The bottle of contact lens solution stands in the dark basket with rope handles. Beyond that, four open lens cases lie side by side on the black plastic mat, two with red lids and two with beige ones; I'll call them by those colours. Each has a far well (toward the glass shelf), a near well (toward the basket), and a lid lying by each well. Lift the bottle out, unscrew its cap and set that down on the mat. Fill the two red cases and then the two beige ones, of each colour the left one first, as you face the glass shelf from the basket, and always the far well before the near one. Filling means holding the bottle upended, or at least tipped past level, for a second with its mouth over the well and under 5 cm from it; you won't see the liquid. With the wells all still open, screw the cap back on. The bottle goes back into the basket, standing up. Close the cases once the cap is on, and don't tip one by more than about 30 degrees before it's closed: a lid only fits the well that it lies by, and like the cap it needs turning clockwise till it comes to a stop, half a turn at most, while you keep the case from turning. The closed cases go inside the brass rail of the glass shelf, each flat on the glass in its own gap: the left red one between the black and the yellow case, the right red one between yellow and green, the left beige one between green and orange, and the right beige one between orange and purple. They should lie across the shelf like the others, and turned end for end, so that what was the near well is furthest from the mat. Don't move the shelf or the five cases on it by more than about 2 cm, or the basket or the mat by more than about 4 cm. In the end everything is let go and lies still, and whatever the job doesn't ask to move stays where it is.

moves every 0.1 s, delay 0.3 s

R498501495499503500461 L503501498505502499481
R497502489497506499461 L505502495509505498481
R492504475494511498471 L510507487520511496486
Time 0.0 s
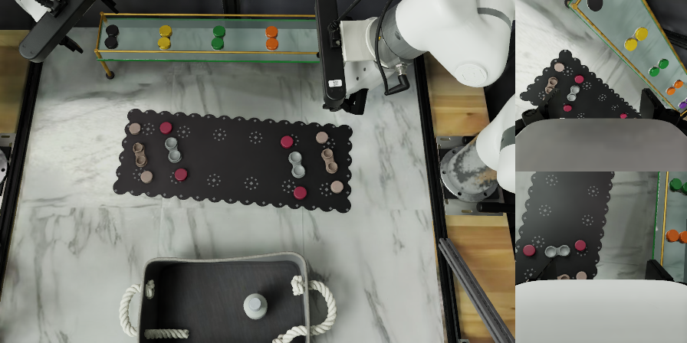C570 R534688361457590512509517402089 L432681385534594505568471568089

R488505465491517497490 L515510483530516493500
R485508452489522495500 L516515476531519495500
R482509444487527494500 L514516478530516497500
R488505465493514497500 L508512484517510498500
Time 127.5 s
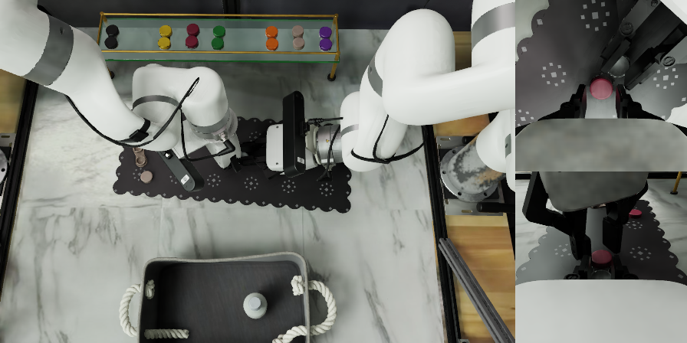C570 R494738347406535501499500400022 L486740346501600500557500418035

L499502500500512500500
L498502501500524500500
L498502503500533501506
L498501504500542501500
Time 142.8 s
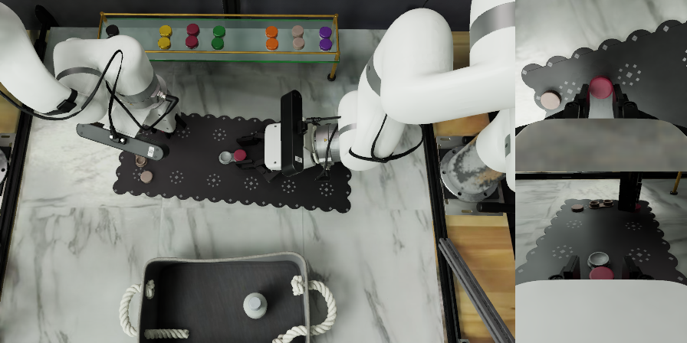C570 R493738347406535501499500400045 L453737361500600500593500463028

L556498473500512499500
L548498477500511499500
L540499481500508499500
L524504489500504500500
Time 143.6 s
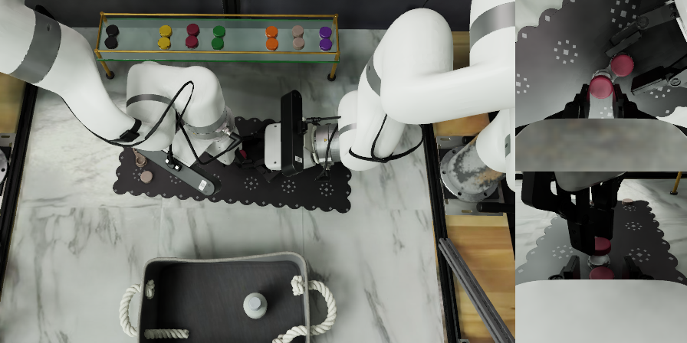C570 R493738347406535501499500400045 L485736345501600500581500441028

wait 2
L500502500
L500505500
L500505500
L499504500
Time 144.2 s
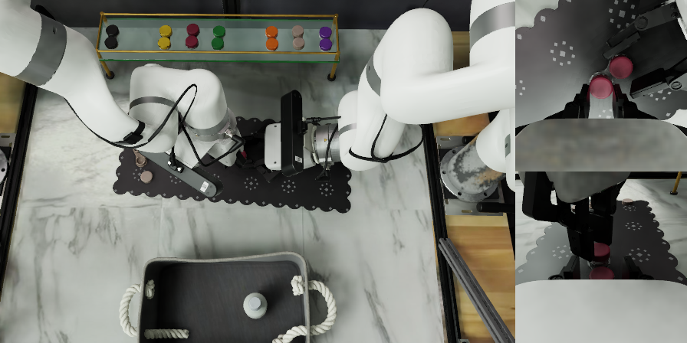C570 R493738347406535501499500400045 L485737345500600500581500441028

R500500500500500500474 L500503500
R500500500500500500474 L500503500
R500500500500500500482 L500503500
R500500500500500500493 L500503500
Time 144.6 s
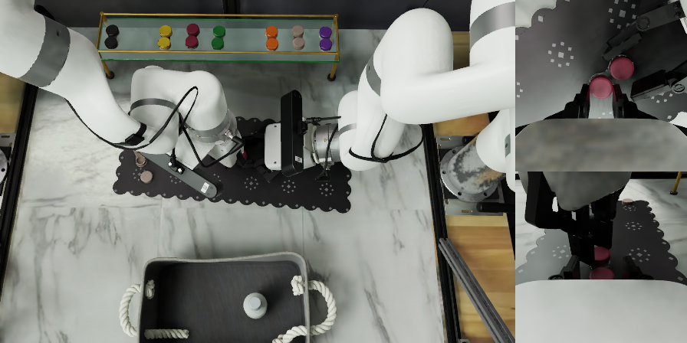C570 R493738347406535501499500400045 L485739345500600500581500441028

R500500500500500500493 L499503500500509500500
R500500500500500500493 L498503501500518500500
L498503502500524500500
L498503502500529500500
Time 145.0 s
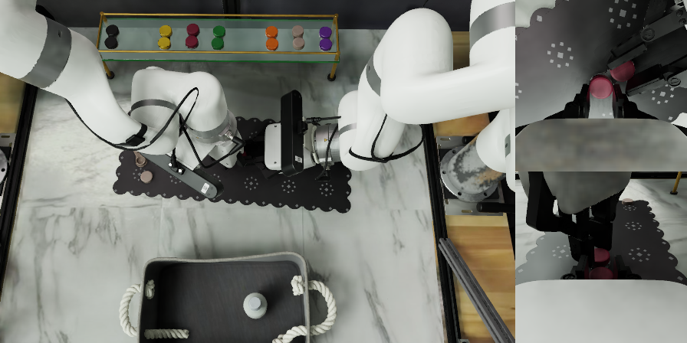C570 R493738347406535501499500400027 L485739345501600500579500438028

L497502503500533500500
L497502503500537500500
L498502503500539501500
L499502504500540501500
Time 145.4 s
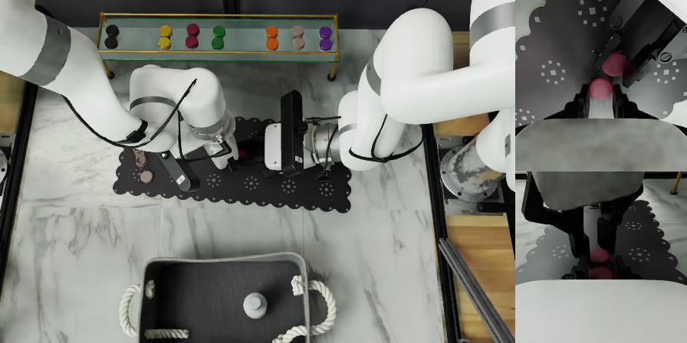C570 R493738347406535501499500400027 L485740346501600500547500412028

L500501504500539500500
L501500504500537500500
L501500504500533500500
L501500503500531500500
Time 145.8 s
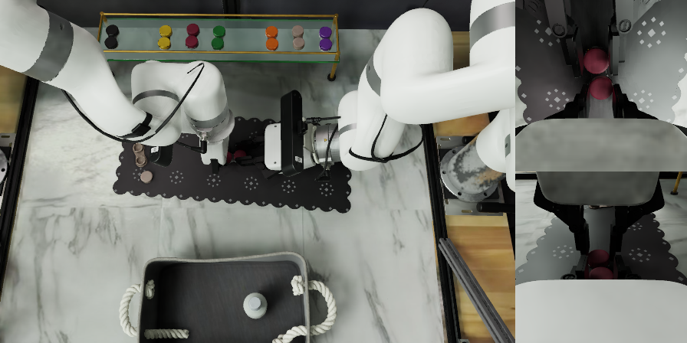C570 R493738347406535501499500400027 L484740347501600500486500401028

L501500502500525500500
L502500502500519500500
L501500501500510500500
hold
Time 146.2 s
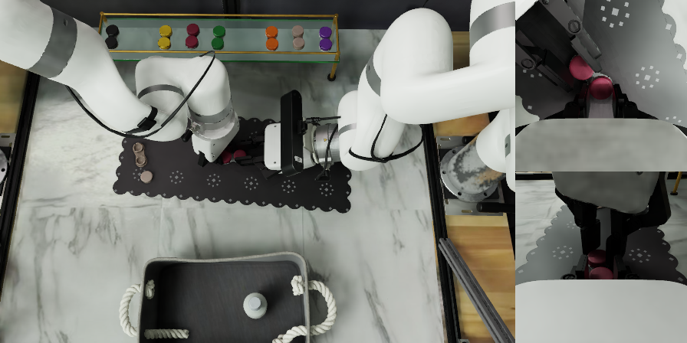C570 R493738347406534501499500400027 L484740348501600500439500421028

hold
hold
L500500501500500500514
L500500500500500500508
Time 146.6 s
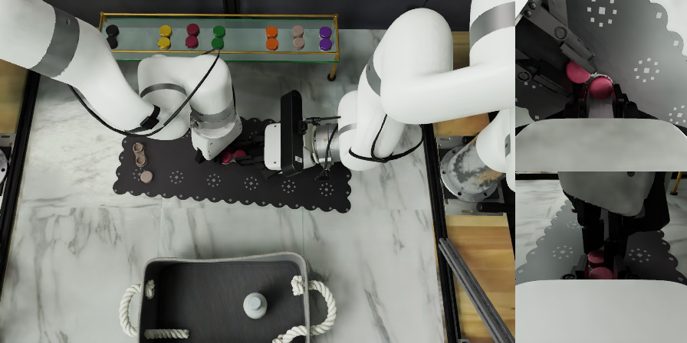C570 R493738347406534501499500400027 L485740349500600500430500429028

L499500499500488500505
L499500499500476500500
L498500497500466500500
L498500496500459500500
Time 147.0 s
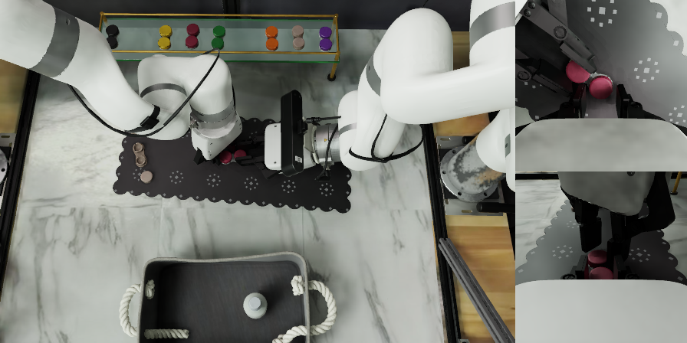C570 R493738347406535501499500400027 L485740349501600500433500426037

L498500495500455500500
L498500495500451500500
L499500494500453500500
L500500495499457500500
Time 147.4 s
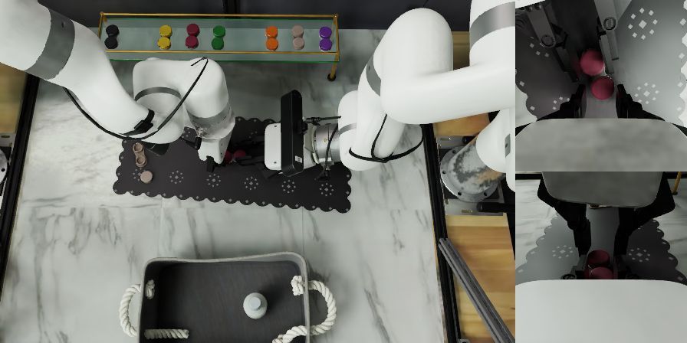C570 R493738347406535501499500400027 L484740348501600500484500401037

L501500496499466500500
L502500497500473500500
L501499498500486500488
L500499499500498500488
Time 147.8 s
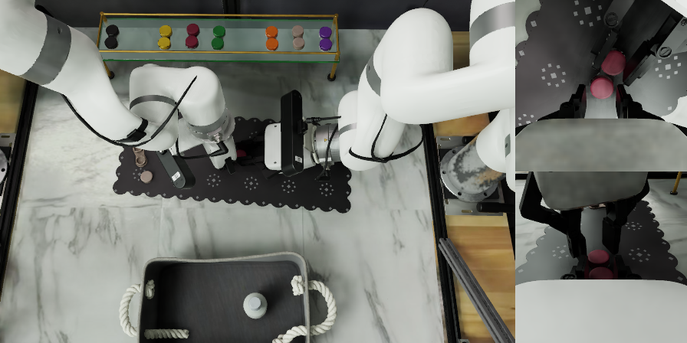C570 R493738347406535501499500400027 L484740346501600500552500414037

L500500500500500500491
hold
L499501501500512500500
L499502502500524500500
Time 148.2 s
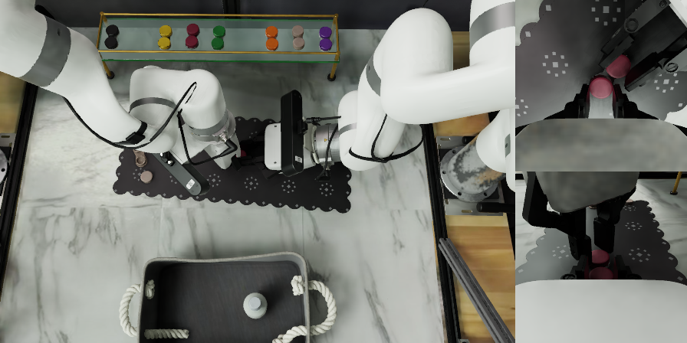C570 R493738347406535501499500400027 L485740345501600500566499425028

L498502503500533500506
L498501503501541500500
L499501504501546500504
L500501505500549501500
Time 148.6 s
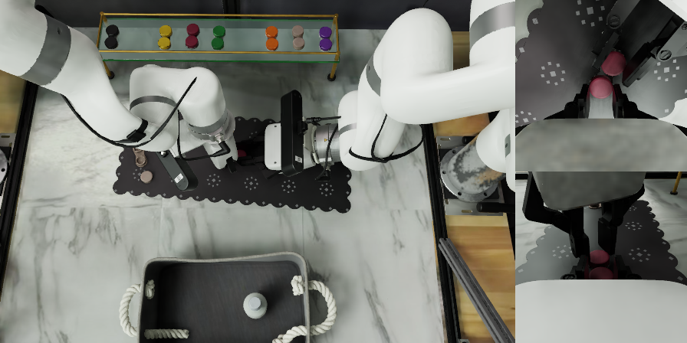C570 R493738347406535501499500400027 L484740346501600500544499410028

L501501504500546501500
L502501503500543500500
L502501501500534500500
L501501501500527500500
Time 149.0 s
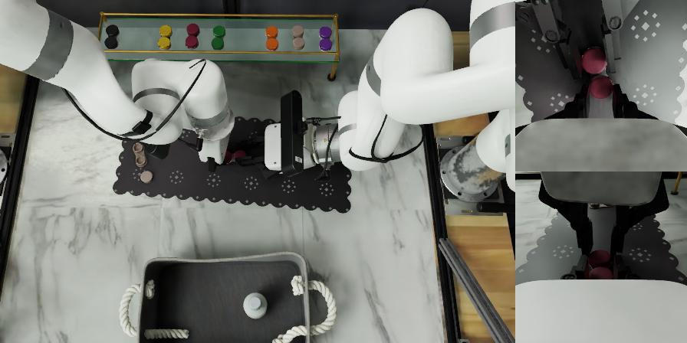C570 R493738347406535501499500400027 L484740348501600500472500404029

L501501500500515500500
hold
hold
hold
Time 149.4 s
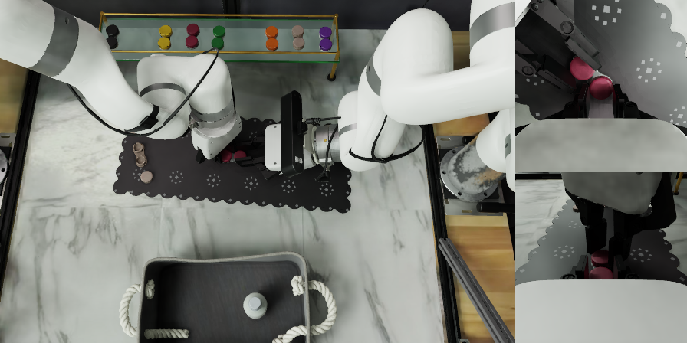C570 R493738347406535501499500400027 L485740349501600500431501428029

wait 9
L499500498500500501514
L499500498500500501508
L501500497500486500505
L501499497500472500500
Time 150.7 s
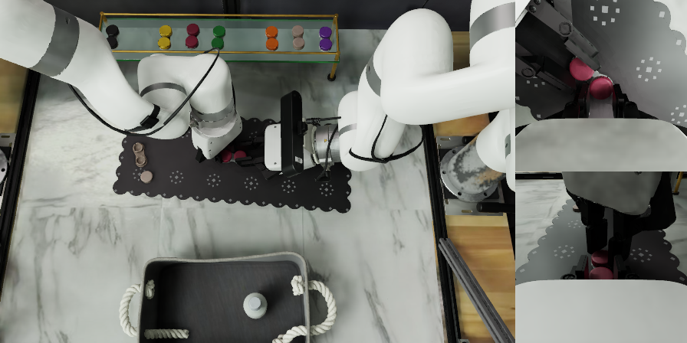C570 R493738347406535501499500400027 L485740349501600500430501429028

L500500496500462500500
L502500496500454500500
L502500497500460500500
L502499498500468500500
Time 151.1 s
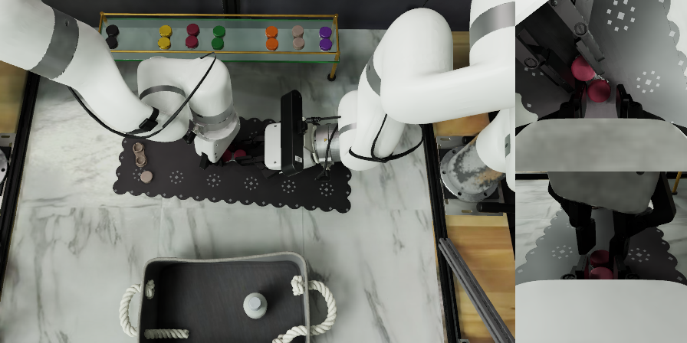C570 R493738347406535501499500400027 L485740348500600500447500415037

L501500496500483500500
L501500493
L500499495500500500486
L500499498500501500486
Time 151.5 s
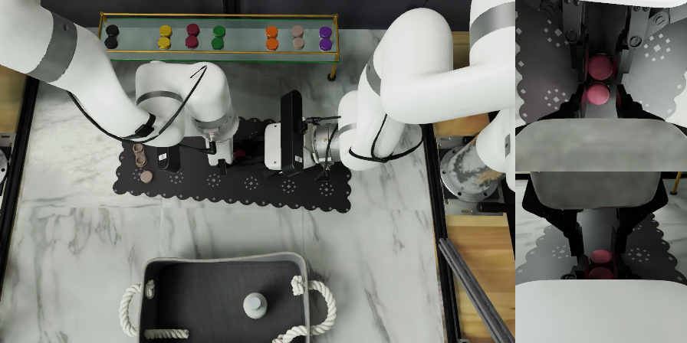C570 R493738347406535501499500400027 L486740347500600500509500400037

R500499501500500500525 L500499499500501500488
R500499502500500500525 L501500498500500500494
R500499501500500500519 L500493498500500500495
R499500499500500500505 L500485500500500500495
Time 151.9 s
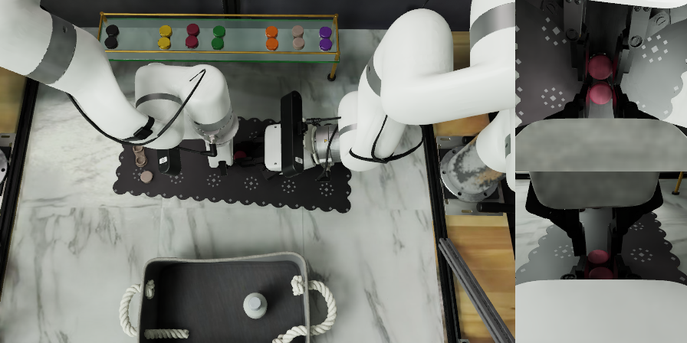C570 R493738346406535501499500400027 L486740346501600500510500400029

R507498499 L501468500500500500505
R514497499 L501456501
R528494498 L497455509500494499500
R539491498 L490463517500489499500
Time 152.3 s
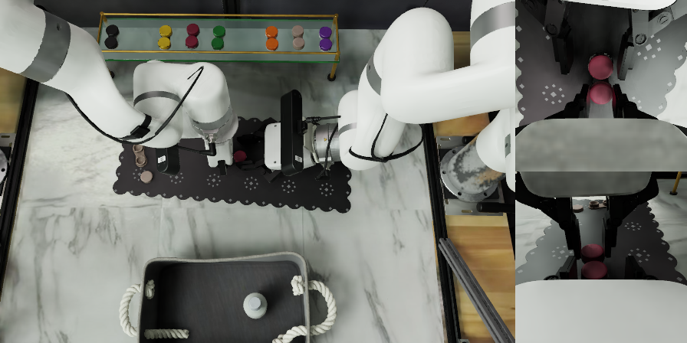C570 R493738347406535501499500400051 L486737345500600500509500400028

R534494498 L478471529500482499500
R523497499 L470474538500476500500
R511498499 L464475543500474501500
R504499500 L465473545500473500500
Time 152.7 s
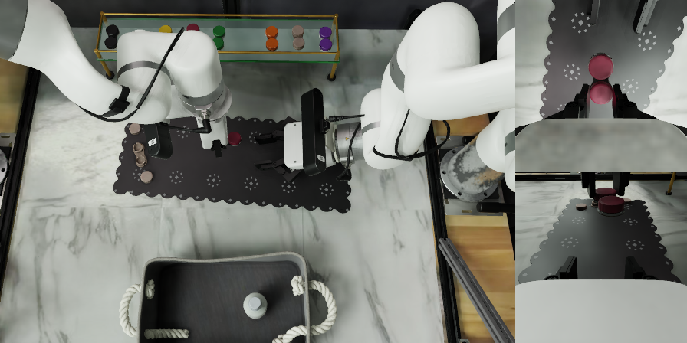C570 R505735346406534501499500400051 L482720350501600500521500402028

L464475546500471499500
L462478547500470500500
L460487548500470500500
L462494549501470500500
